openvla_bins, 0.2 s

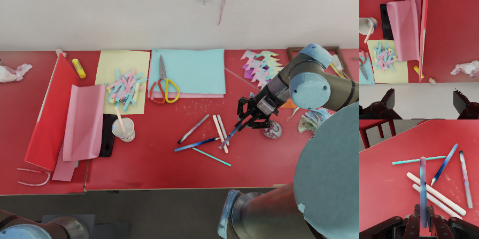R 210 20 758, -46 59 67, -72 -68 10, 14. L -409 -131 434, -2 -5 100, -100 -1 -2, 87. Camera 754, 1 -41 -91

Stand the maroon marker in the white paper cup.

104 113 129 157 107 104 1 128 128 128 128 128 128 254
